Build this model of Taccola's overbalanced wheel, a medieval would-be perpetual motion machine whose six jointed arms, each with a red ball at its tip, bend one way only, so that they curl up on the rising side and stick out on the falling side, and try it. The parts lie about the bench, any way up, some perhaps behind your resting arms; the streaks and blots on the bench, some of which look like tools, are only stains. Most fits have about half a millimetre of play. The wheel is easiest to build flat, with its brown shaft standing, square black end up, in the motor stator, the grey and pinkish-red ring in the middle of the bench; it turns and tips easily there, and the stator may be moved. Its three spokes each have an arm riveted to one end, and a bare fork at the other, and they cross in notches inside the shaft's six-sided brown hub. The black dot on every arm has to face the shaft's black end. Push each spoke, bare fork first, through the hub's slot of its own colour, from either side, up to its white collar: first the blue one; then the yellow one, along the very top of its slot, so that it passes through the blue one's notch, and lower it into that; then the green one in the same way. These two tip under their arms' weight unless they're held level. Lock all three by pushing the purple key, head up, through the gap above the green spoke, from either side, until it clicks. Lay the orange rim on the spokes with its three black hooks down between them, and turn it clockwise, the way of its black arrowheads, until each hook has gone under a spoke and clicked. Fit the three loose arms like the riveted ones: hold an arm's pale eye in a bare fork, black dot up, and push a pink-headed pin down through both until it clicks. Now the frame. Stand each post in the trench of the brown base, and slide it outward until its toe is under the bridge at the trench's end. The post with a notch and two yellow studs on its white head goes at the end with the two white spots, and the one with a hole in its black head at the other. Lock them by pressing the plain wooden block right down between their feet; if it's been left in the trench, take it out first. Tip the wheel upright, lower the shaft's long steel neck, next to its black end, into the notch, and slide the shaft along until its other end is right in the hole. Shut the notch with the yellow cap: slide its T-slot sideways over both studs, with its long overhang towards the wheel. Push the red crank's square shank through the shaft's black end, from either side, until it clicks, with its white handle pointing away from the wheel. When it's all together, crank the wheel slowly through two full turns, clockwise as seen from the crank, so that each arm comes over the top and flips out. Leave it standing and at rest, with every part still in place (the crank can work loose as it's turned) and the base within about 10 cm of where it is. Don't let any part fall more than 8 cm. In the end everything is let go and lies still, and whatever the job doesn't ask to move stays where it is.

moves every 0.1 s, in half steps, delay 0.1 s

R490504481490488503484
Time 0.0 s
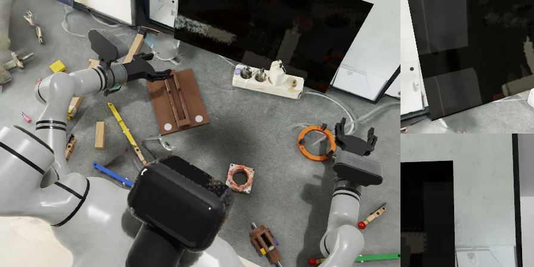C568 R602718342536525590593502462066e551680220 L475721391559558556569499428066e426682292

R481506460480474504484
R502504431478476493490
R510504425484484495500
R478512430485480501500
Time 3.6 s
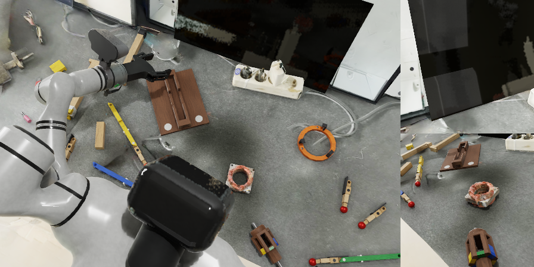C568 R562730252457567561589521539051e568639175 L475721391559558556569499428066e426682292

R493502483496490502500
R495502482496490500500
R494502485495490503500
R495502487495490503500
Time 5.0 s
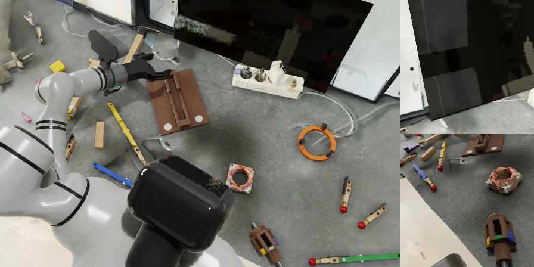C568 R559733249448569551583527549051e573640180 L475721391559558556569499428066e426682292

R479534541
R474542545
R479534541
R482528534
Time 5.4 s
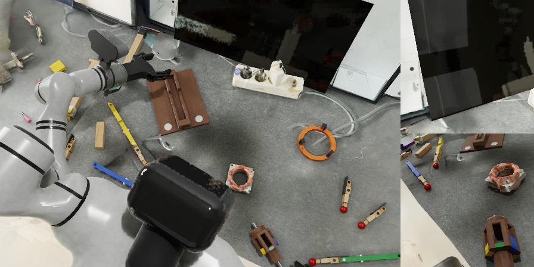C568 R554741257448568551583527550051e573648184 L475721391559558556569499428066e426682292

R484530529
R483526527
R489520522
R492516518
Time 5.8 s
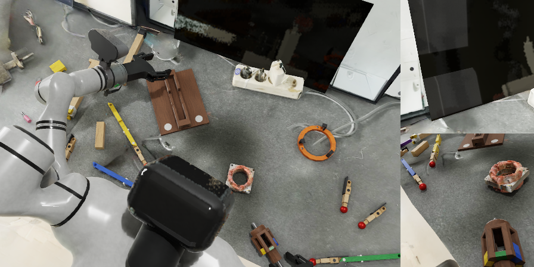C568 R550746262448568551583526550051e573653187 L475721391559558556569499428066e426682292

R491514514
R490512512
R491510509
R493510508
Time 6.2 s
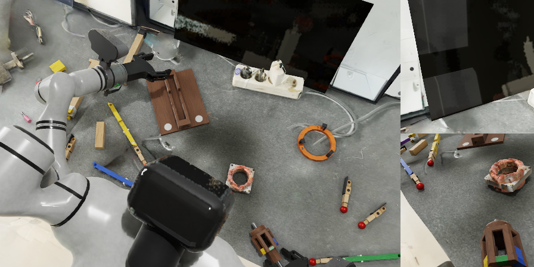C568 R548749264448568551583526550051e572655189 L475721391559558556569499428066e426682292

R497508506
R497508506
R495508507
R497504506500502500460
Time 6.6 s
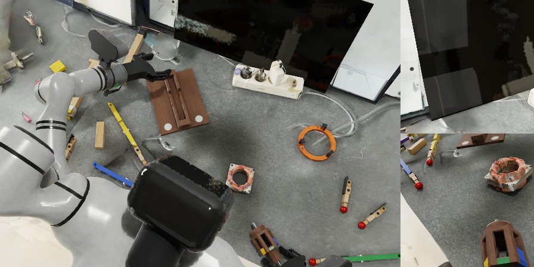C568 R547751265448568551583526550051e572656190 L475721391559558556569499428066e426682292

R499502503500502500460
R501500502500500500463
R501500502500500500475
R501500502500500500475
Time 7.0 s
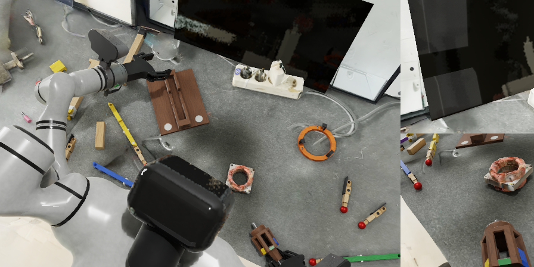C568 R547751266448568551583526549026e572656190 L475721391559558556569499428066e426682292

R500500500500500500475
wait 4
R500476500498502501490
R501454502496504502490
R499456503489510508490
R500472504479518516490
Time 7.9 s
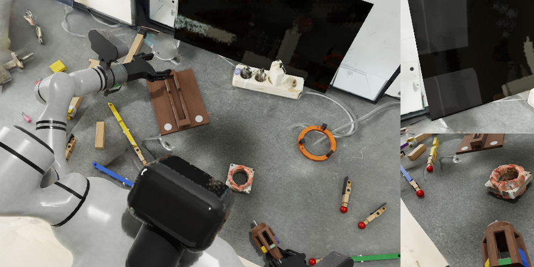C568 R547746266448569551584530546026e574653188 L475721391559558556569499428066e426682292

R497476511476520519490
R496472518476520519490
R494468523478518519490
R495468528478518519490
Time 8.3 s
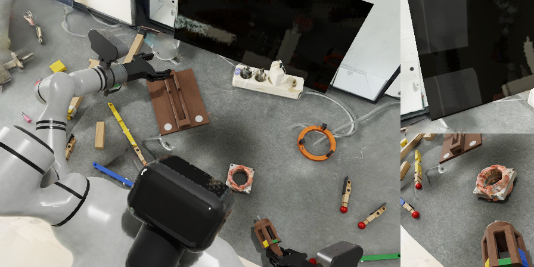C568 R546741268445570546584549525026e579648191 L475721391559558556569499428066e426682292

R492468532475520518490
R489466535475520518490
R487466539477518517490
R488466541476518515490
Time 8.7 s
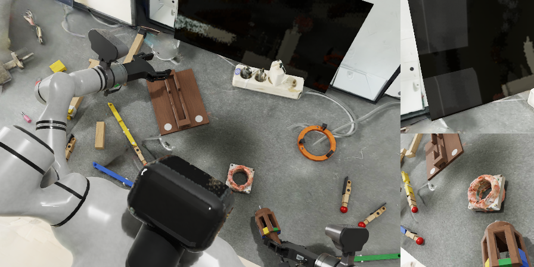C568 R544735274442570541577563500026e586644197 L475721391559558556569499428066e426682292

R485464544476518515490
R486464546476520515490
R484466547476520515490
R483466548476518515490
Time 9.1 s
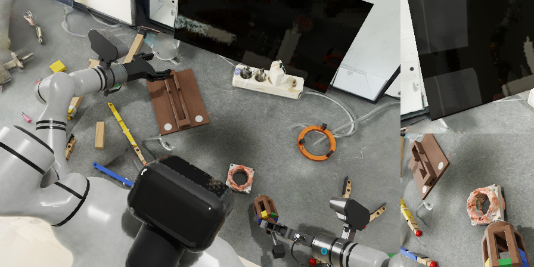C568 R541729282440571537567570475026e592640207 L475721391559558556569499428066e426682292

R482466551475518513490
R482466551474520514490
R483468550474520514490
R483470548474520514490
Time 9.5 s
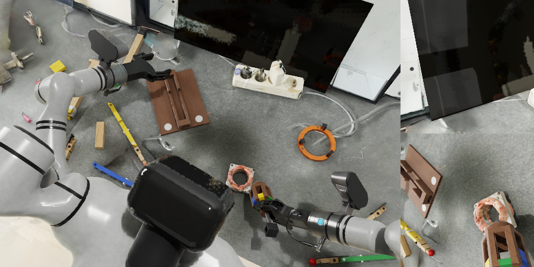C568 R537723291438571532554569451026e596636219 L475721391559558556569499428066e426682292

R478472548474518511490
R479472550474518511490
R481472549473520512490
R479476545473520512490
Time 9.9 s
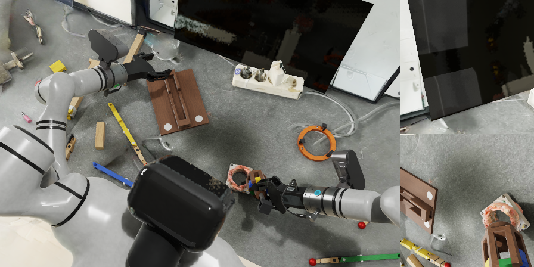C568 R534718300436572526538560429026e598633232 L475721391559558556569499428066e426682292

R479480541473520512490
R479480541473520512490
R481484537472520511490
R480486535472520511490
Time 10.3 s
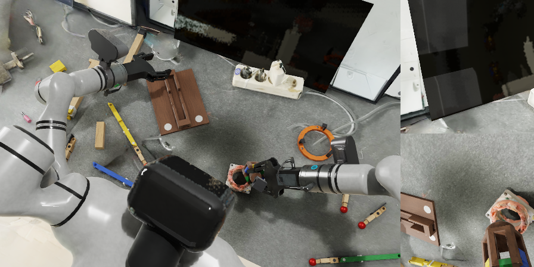C568 R531714308434572522520545413026e596631243 L475721391559558556569499428066e426682292

R483490532470520512490
R484492529469520510490
R483496523471520509490
R484498520471520509490
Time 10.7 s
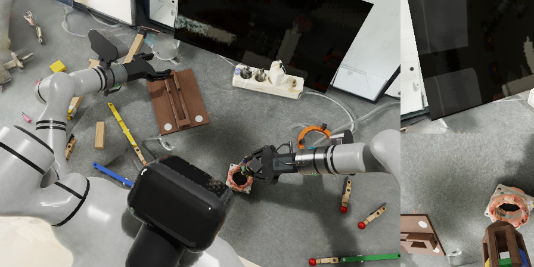C568 R529713314432572516503525403026e592631253 L475721391559558556569499428066e426682292

R489506513471520509490
R490508510471520509490
R491512505480512506490
R490512503493504504490
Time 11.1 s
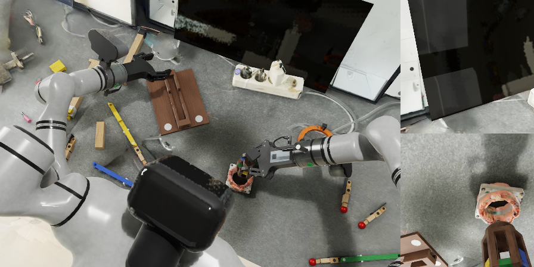C568 R528715317431571511488504401026e589632260 L475721391559558556569499428066e426682292

R494512501
R496510500
R496512500496502502490
R496512500
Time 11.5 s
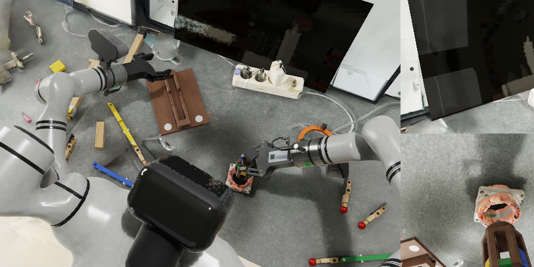C568 R528718317430571511486501401026e587635261 L475721391559558556569499428066e426682292

R496508500
R496502500
hold
hold
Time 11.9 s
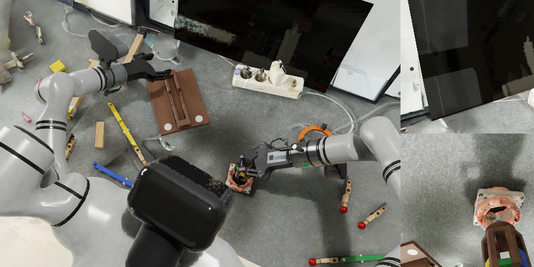C568 R527720317430571510486500401026e586636262 L475721391559558556569499428066e426682292

hold
R496514500
R493528499499500498490
R494524497
R497518499
R501520502
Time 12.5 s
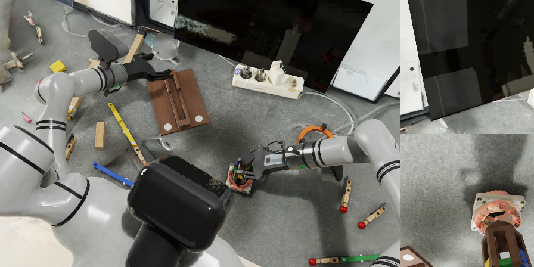C568 R526724317430571510486500401026e585638263 L475721391559558556569499428066e426682292

R500514500
R497512499
R500512500
R499512498
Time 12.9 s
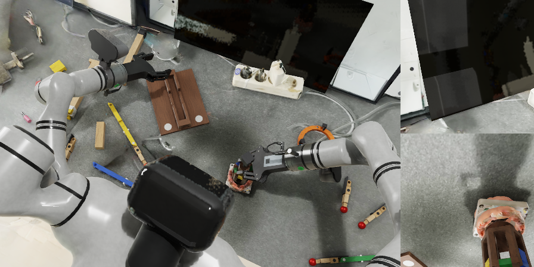C568 R527727317430571510486500401026e584640263 L475721391559558556569499428066e426682292

R500512500
R500514500
R499514498
R499508498
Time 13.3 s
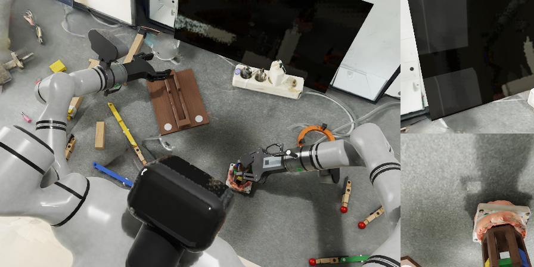C568 R527729317430571510486500401026e583642264 L475721391559558556569499428066e426682292

hold
R502504499
R502504499
R502504499
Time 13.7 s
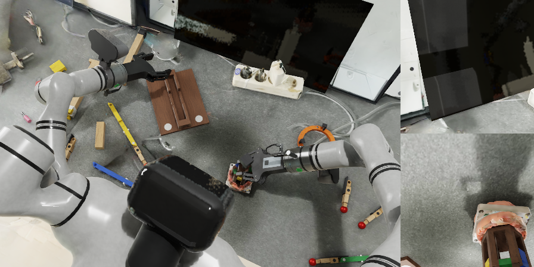C568 R526729317430571510486500401026e582642264 L475721391559558556569499428066e426682292

R502504499
R502504499
R502504499
R502504499499500498514
R502504499499500498512
R502504499499500498509
hold
